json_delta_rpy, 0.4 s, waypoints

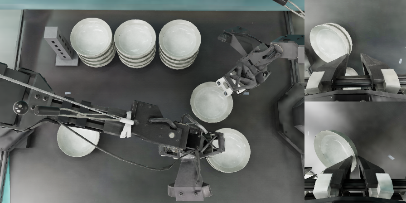R 63 -204 74, -20 34 -92, 45 -80 -40, 9. L -93 -113 90, -1 -33 -94, -3 94 -33, 26. Camera -162 -4 799, 26 1 -96, 1 -100 -1

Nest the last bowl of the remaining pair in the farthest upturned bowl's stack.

{"right": {"position": {"x": -58.9, "y": -15.4, "z": 78.8}, "rotation": {"roll": 6.9, "pitch": -3.7, "yaw": -1.8}, "grip": 0.00}, "left": {"position": {"x": 40.3, "y": 123.9, "z": 13.3}, "rotation": {"roll": 16.5, "pitch": 6.1, "yaw": 20.1}, "grip": 0.42}}
